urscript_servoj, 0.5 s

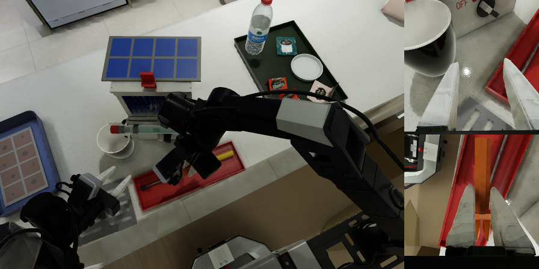R joints 41 142 -120 56 14 -64, 331 14 103, -4 34 -94, 97 25 5, 14. L joints -5 133 -29 -76 -47 25, 393 177 89, 51 -79 -34, -84 -55 0, 42. Camera 174 48 717, 34 -16 -93, -42 -91 0
servoj([0.7072, 2.4803, -2.0947, 0.9729, 0.2470, -1.1108]) # right
rq_move(218) # right
servoj([-0.0932, 2.3246, -0.5106, -1.3178, -0.8261, 0.4382]) # left
rq_move(147) # left

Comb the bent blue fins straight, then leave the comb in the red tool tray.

servoj([0.6741, 2.4413, -2.1312, 1.0161, 0.3301, -1.3037]) # right
rq_move(255) # right
servoj([-0.2257, 2.1474, -0.2788, -1.3630, -0.7249, 0.4691]) # left
rq_move(174) # left
